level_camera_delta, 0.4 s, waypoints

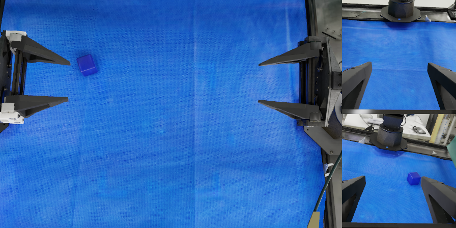R 189 507 161, -100 5 2, 1 -19 98, 56. L -164 523 165, 99 16 1, 1 -3 -100, 56. Camera 801, 5 98 20, 100 -5 0

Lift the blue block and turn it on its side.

L527565546500486553500
